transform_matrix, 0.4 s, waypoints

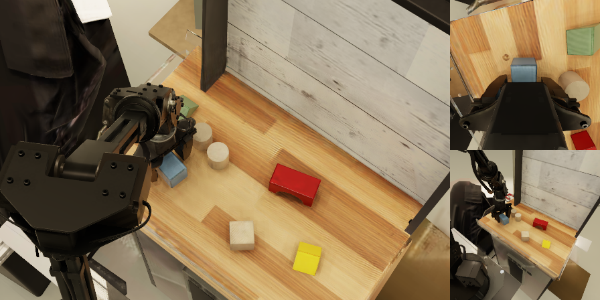R 246 134 22, -1 -1 -100, 98 -21 -1, 45. Camera 11 -147 849, 32 25 -91, 62 -79 0
matrix: 0.209 0.978 -0.007 0.246 0.978 -0.209 -0.006 0.134 -0.007 -0.006 -1.000 0.022; gripper: 0.045

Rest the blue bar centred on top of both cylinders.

matrix: 0.209 0.978 -0.008 0.246 0.978 -0.209 -0.006 0.134 -0.008 -0.006 -1.000 0.021; gripper: 0.001
